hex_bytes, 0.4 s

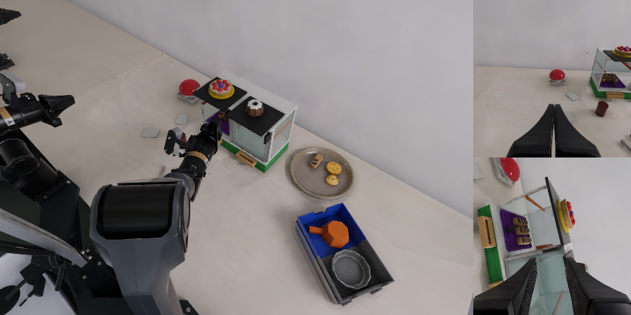R -62 506 508, 23 17 96, 36 -93 8, 34. L -459 456 566, 60 23 77, 79 1 -62, 0. Camera 698, 0 78 63, 100 0 0

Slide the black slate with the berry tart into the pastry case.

8CB7D492376884C647A73800800800800800800FFF
